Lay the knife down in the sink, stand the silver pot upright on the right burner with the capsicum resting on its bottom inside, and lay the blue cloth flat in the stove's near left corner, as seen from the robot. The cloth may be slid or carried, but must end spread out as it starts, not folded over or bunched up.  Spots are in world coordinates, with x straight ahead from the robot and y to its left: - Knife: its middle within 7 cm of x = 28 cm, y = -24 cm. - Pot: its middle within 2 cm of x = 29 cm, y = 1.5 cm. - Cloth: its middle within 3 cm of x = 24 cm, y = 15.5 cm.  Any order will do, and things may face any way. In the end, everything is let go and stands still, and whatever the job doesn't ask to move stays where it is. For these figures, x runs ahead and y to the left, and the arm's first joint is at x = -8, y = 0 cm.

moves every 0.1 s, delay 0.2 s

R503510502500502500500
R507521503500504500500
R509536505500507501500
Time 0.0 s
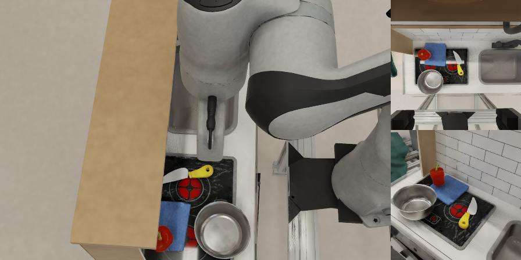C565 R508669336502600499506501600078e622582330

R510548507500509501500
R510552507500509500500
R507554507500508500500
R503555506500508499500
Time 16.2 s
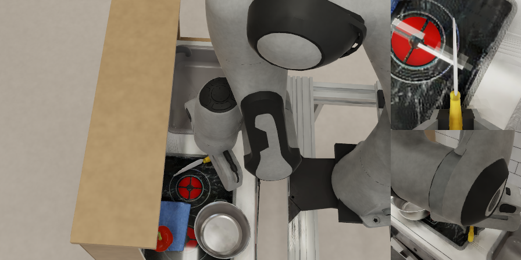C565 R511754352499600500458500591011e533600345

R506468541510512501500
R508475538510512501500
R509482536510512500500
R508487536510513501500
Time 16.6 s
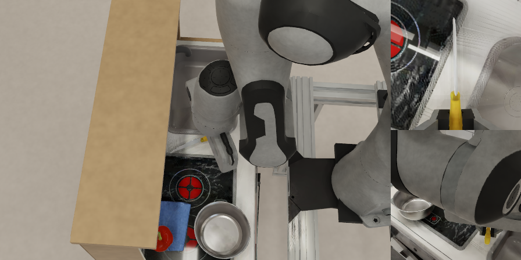C565 R510748367498599511469489594011e536597343

R507490538510514501500
R506494527507511501500
R505497530508511501500
R503499534509512502500
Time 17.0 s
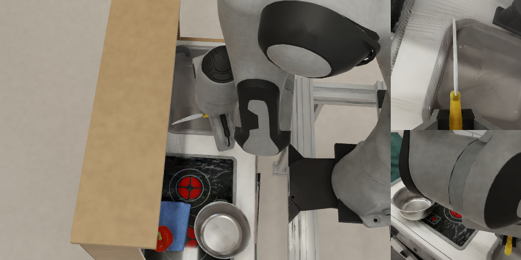C565 R512745378499598519479481596011e536597340

R502500541511514502500
R500501531508511502500
R500504532509512502500
R500506534509513503500
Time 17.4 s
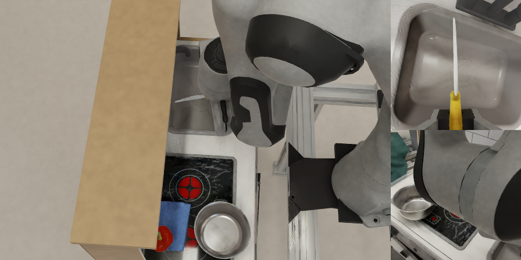C565 R513745390500596529489471595011e532601338

R501506535509514503500
R500517533509513502500
R500527529508512502500
R499527520506509502500
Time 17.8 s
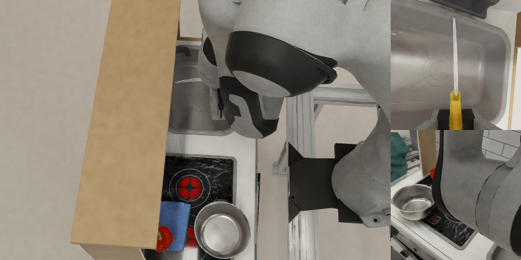C565 R514747400501593536498464593011e527607338

R500532513504507502500
R500533506501505502500
R499531501500505502500
R498527500499505502500
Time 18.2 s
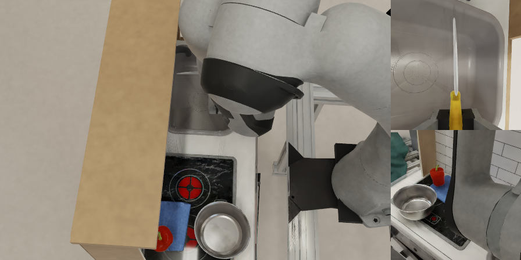C565 R514755406503591541501459591011e520617339

R497520499499505502500
R496515498499505503500
R496512498499505503500
R496511498499505503500
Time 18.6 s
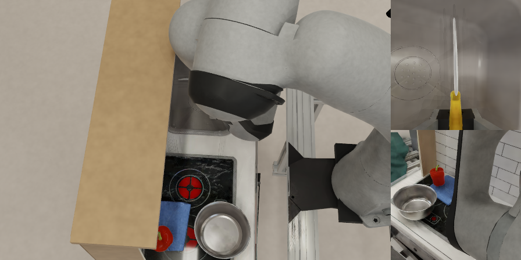C565 R515762406503591541501459591011e517624341

R496514498500505503500
R496516499500505503500
R497519500500504503500
R497519500500504503500
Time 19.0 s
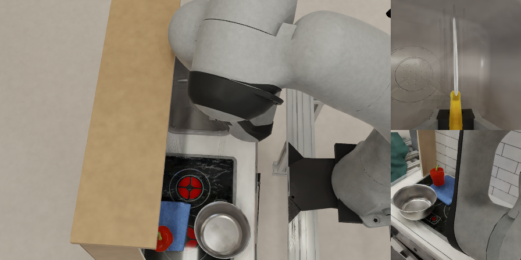C565 R515762406503591541502459591011e516624341

R497519500500504503500
R497519501500504502500
R498518502500504502500
R498518502500504502500
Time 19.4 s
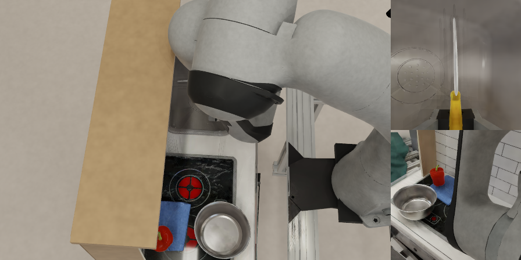C565 R514762406503591540502460591011e517624341

R498518502500504502500
R498518502500504502500
R498518503500504502500
R498518503501504502500
R498518505498504502500
R498518508496504502500
R499518510494504502500
R499517514493504502500
R500500500500500500500
R500500500
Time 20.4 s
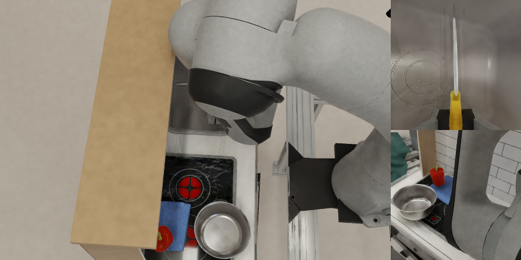C565 R514763403502592538502462592011e517624342

R501499500
R502499499
R503499499
R504499499
R504499498
R505498498
R506498497
R507497497
R506497497
R506496496
R504496491
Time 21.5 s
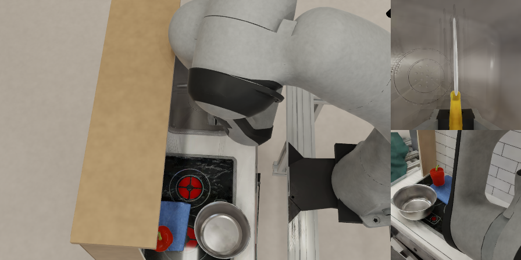C565 R514764403502592539502461592011e517624342

R504496491
R503496491
R503495492
R502495493
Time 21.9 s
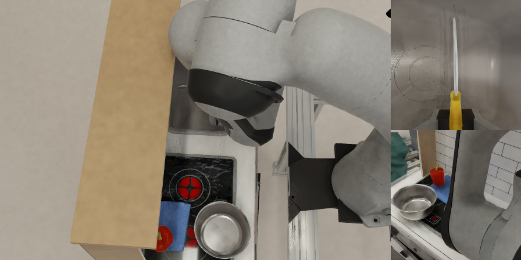C565 R515764403502592539502461592011e516625342

R502495493
R502495494498502501500
R502495496496503502500
R501497500494504503500
R499500502492504503500
R498500502492504503500
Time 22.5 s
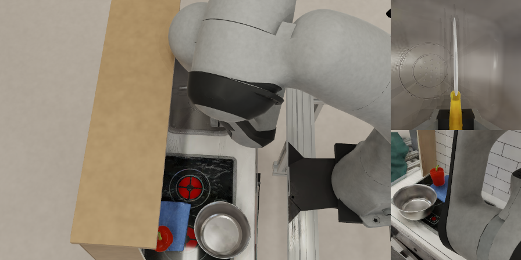C565 R516764402503592538501462592011e517624342

R495501503492504503500
R495502504493504502500
R495501502494503502500
R495500502495503501500
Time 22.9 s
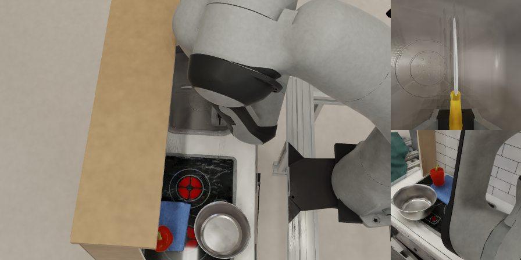C565 R516765403502594535504465594011e517624347

R495500501495502501500
R495499500496502501536
R495499500496502500536
R495498500496502500526
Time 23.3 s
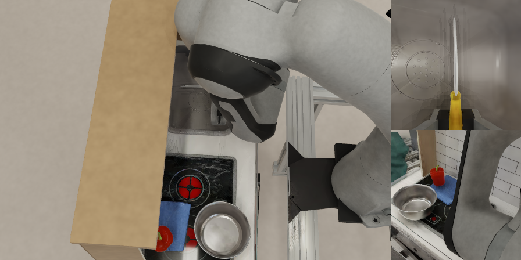C565 R516766403502594533505467594020e518624349

R495498500496502500505
R495497501497502501500
R496496501498502501500
R498496501
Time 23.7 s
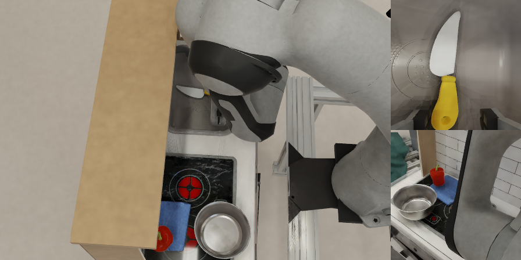C565 R516766404502595531505469595045e519623351

R499498499
R500500497
R501501497
R502502498
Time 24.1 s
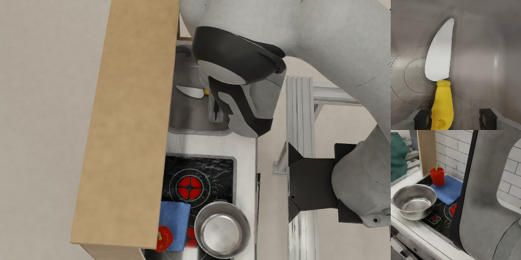C565 R515765404502595530507470595045e520622352

R503501499
R503501499
R503501499
R502501499
hold
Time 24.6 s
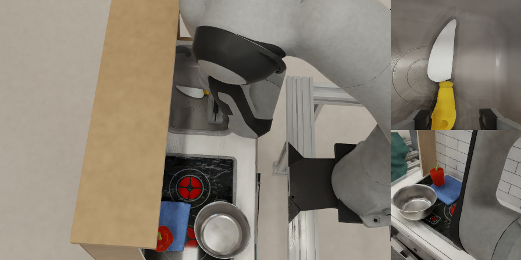C565 R515765404502595530507470595045e520622352

hold
hold
hold
hold
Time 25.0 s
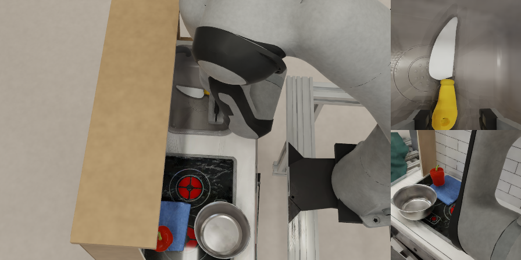C565 R515765403502595530507470595045e520622352

R501500502
R501500503
R501501503
R501501502
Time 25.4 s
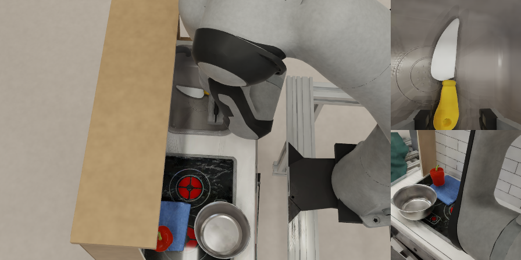C565 R515765403502595530506470595045e520622352

hold
hold
hold
hold
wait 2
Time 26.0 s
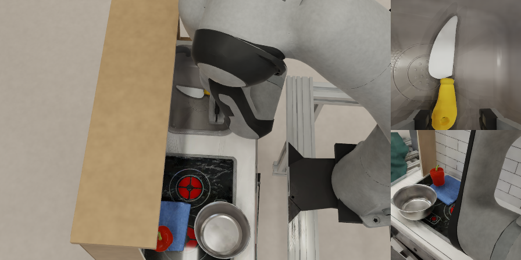C565 R515766403502595530506470595045e520622352

hold
R499489498
R499478496
R498459489
R499441481498500500500
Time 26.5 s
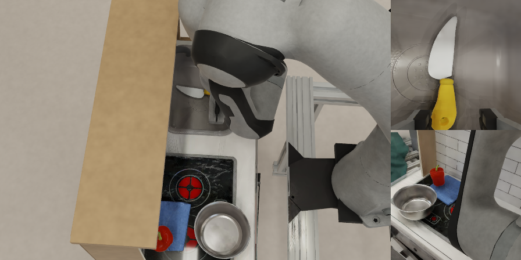C565 R515765404502595531506469595045e520620350

R499434466495499501500
R501433453491497500500
R502447443488495500500
R504460440487492500500
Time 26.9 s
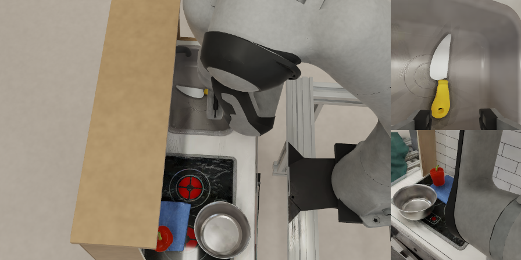C565 R513752400500595532505468595045e525611345

R505471443487491500500
R505481443486490499500
R503485444486489499500
R501487445486489500500
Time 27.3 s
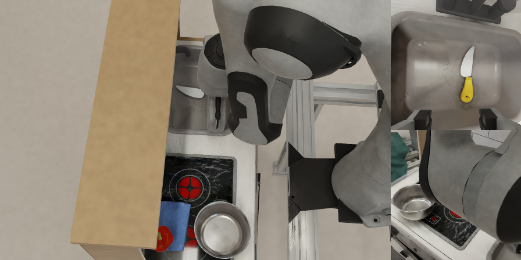C565 R513744382498598521499479598045e536598341

R500486447487489501500
R501484449487490501500
R501483450487490501500
R500482450487490501496
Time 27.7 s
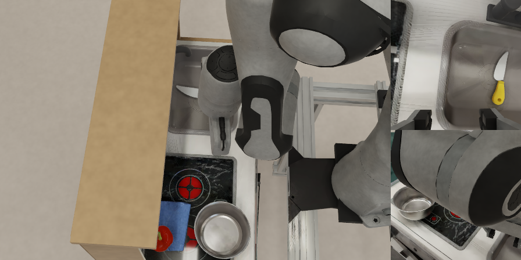C565 R512744368496599511491489599045e540594343

R500482451488490501500
R500482453489490501500
R500482454490491501506
R500482454490491501500
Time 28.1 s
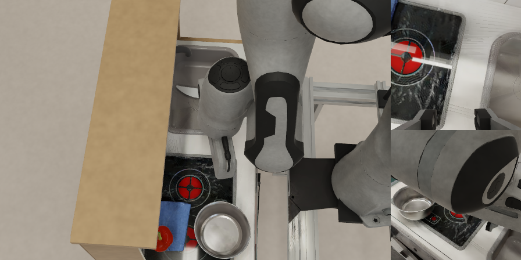C565 R511743351494600497482501598040e545592348

R500483456491490501500
R501485473495492500500
R502486478496493500500
R502488481497493500500
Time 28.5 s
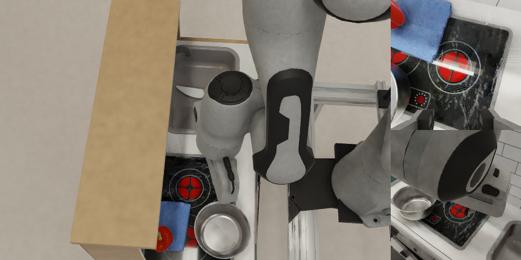C565 R510741336493599485475512596040e547591352

R502489479496493500500
R502490482497494500500
R502492485497495500500
R502494491498496500500
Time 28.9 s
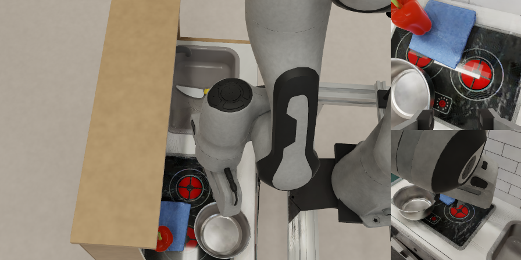C565 R510739329493598480470517594040e549591353

R502495494499496500500
R502496495499496500500
R502497494498496499500
R501497493498496499500
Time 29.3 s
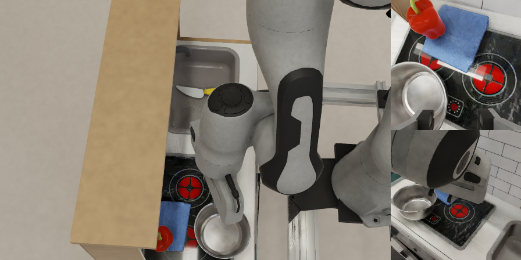C565 R510738325493597478468518593040e549591354

R501497493498496499500
R501497495498496500500
R501498498499497500500
R500498501
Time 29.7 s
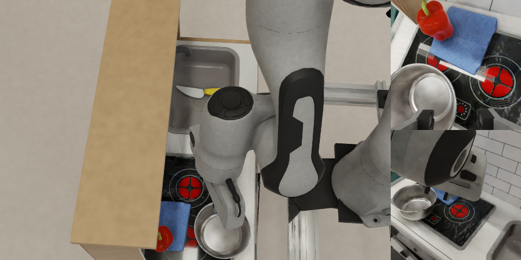C565 R510738322493597476466520592040e549591355

R500498502
R500498502
R500497503
R500498503
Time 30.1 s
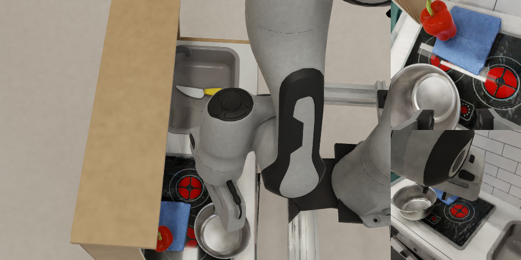C565 R510738321494597476466521592040e549591355

R500498503
R500499502
hold
hold
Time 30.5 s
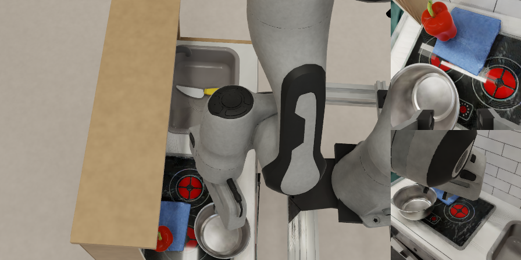C565 R510737322494597475465521591040e550591356

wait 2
R499499501
R499499501
R499506500
R499513498
R499519496
R498522494
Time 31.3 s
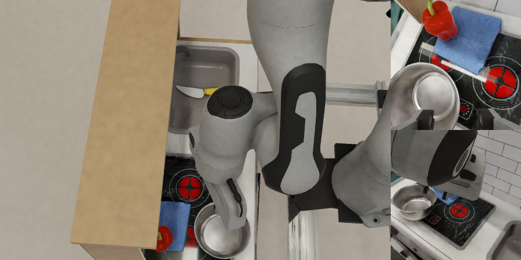C565 R511738322494597476465521591040e549591355

R498523493
R498522494
R498520497
R498519498
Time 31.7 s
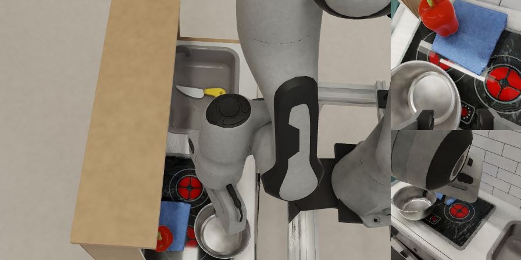C565 R511742320495597477464520591040e544594353

R498518499
R498518500
R499516500
R499513501500500501495
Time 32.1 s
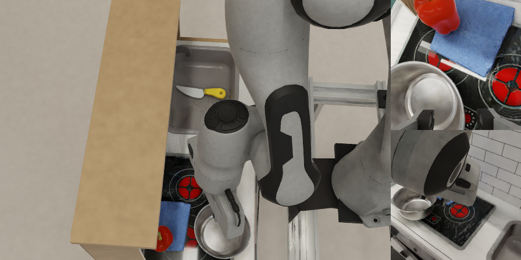C565 R510745319495597476465521591040e540597352

R499511501500500501495
R499509502500500501493
R499508503500500502493
R500508503500500502493
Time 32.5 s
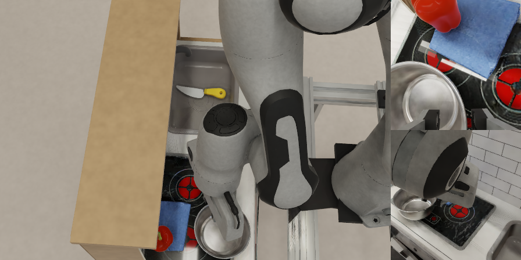C565 R510746319496597476465521591034e538598352

R500508503500500502493
R501507502500500501493
R501505500500500500493
R500503499500500500495
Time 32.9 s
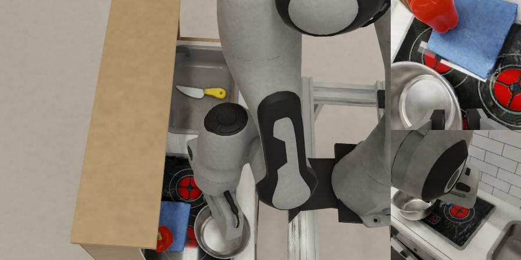C565 R510748320494597476464521591008e537599352

R499500500500500500494
R498499500500500500496
hold
hold
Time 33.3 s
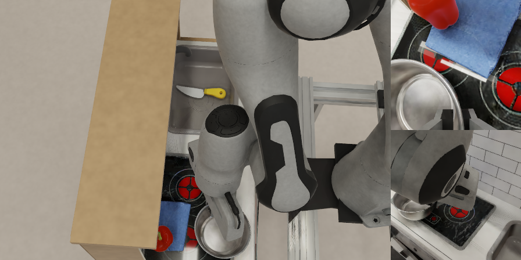C565 R510749319494597475464521591004e536600352

R500499501500500500506
hold
hold
hold
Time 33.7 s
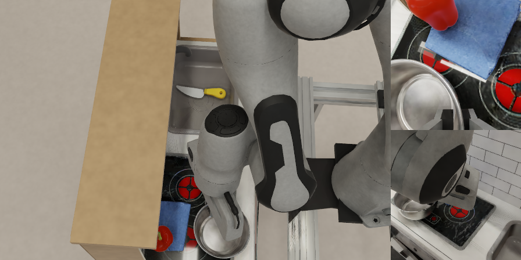C565 R510748319494597475464521591004e537600353

R500488502
R499477503
R495472513500503500500
R491469525501506500500
R488474539502509500500
R487480546503511499500
R486487547502512499500
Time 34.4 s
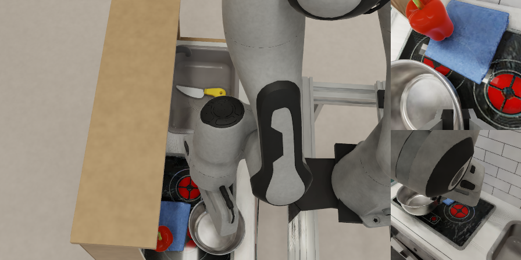C565 R506744324493596474468522592004e542597358

R484490545502512499500
R483492542501511499500
R484493537501510499500
R488495525501507499500
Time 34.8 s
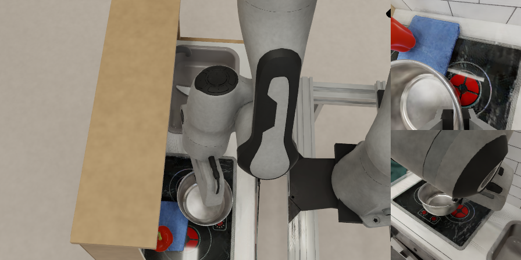C565 R501742338490597477480521596004e549595365

R491501518500505499500
R493506512500504499500
R495510510499504499500
R496511508499504499500
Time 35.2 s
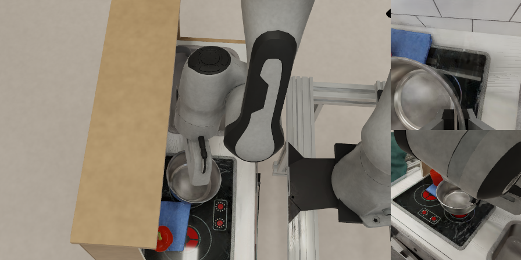C565 R498741346488597478486520597002e551596368

R497513505499503499500
R498513501
R498512498
R497511497
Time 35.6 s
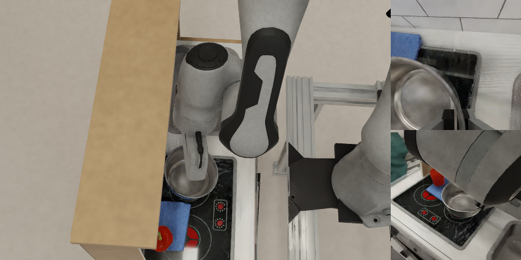C565 R497744349488597478489521597002e550598370

R497511497
R497510498
R497508498
R498505498
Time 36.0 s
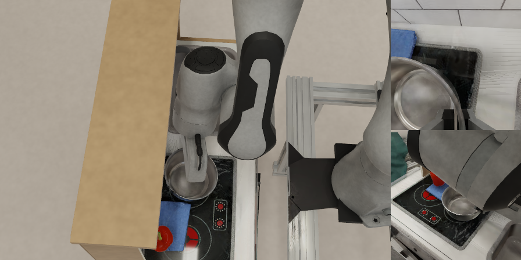C565 R497747349489597478489521597002e547600371

R498502498
R498500499
R498500499
R498500499
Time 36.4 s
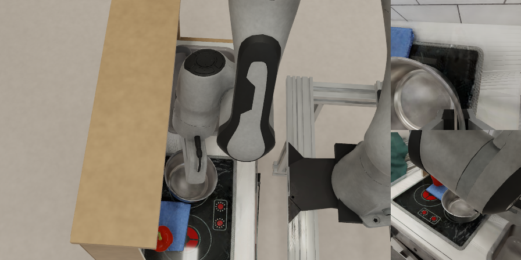C565 R497748349489597478489521597002e546601371

R498500499
R499500498
hold
hold
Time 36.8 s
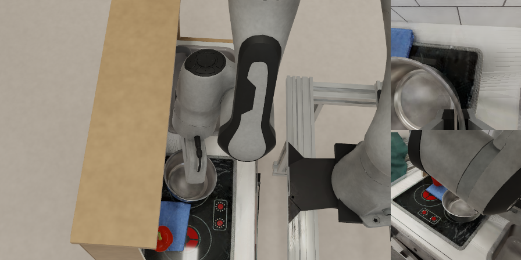C565 R497748349488597478489521597002e545602371

hold
hold
hold
R500500500500500500540
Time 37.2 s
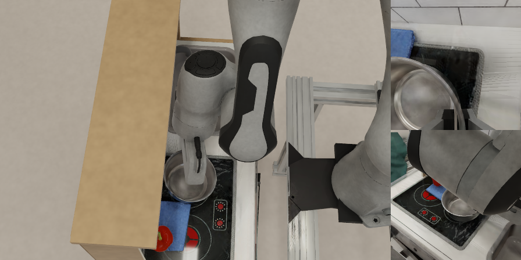C565 R497748349488597478489521597002e545602370

R500500500500500500540
R500500500500500500531
R500500500500500500509
hold
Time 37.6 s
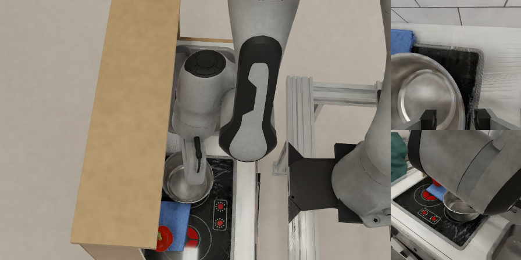C565 R497748349488597478489521597045e545602371

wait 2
R501489503
R503479505
R504466506
R508454509
R512454502503498499500
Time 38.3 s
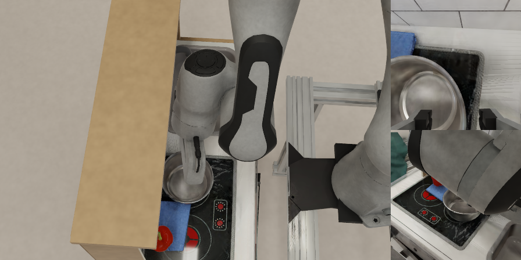C565 R495746348486596477489522597045e548600371

R517460494506496499500
R519473477508493499500
R517483462509491500500
R513488460508492500500
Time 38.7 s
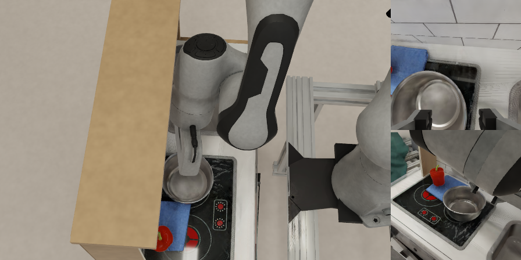C565 R494736347484596476488522597045e555595370

R507490458509493502506
R503490460509493503506
R501490463510494504505
R497489462509494504512
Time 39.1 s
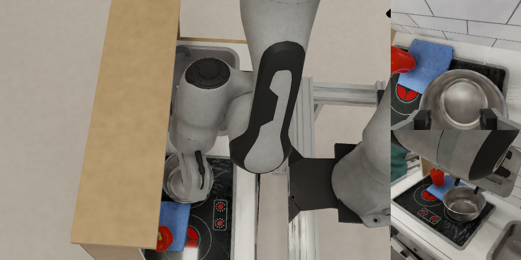C565 R495736333484597479479517596049e550592358

R494488461509494504512
R492488462508495504507
R489488467508496504511
R488489472507496504511
